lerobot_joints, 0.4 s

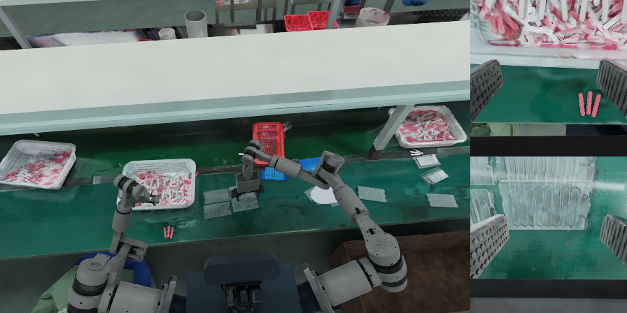R joints -24 88 44 -67 57 98 56, 449 -73 72, 0 -2 -100, 10 -99 2, 81. L joints 43 94 -89 -108 -16 138 -33, 432 386 128, 19 3 -98, 1 -100 -3, 81. Camera -144 17 1295, 56 -4 -83, -8 -100 -1
{"right_j1.pos": -24.0, "right_j2.pos": 87.7, "right_j3.pos": 43.6, "right_j4.pos": -66.7, "right_j5.pos": 56.9, "right_j6.pos": 98.4, "right_j7.pos": 55.9, "right_grip.pos": 100, "left_j1.pos": 43.4, "left_j2.pos": 94.4, "left_j3.pos": -88.7, "left_j4.pos": -108.3, "left_j5.pos": -16.3, "left_j6.pos": 137.8, "left_j7.pos": -33.2, "left_grip.pos": 100}

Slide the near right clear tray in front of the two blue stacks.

{"right_j1.pos": -24.0, "right_j2.pos": 87.7, "right_j3.pos": 43.6, "right_j4.pos": -66.7, "right_j5.pos": 56.9, "right_j6.pos": 98.4, "right_j7.pos": 55.9, "right_grip.pos": 100, "left_j1.pos": 45.7, "left_j2.pos": 99.6, "left_j3.pos": -72.8, "left_j4.pos": -108.1, "left_j5.pos": -8.8, "left_j6.pos": 120.5, "left_j7.pos": -40.3, "left_grip.pos": 100}
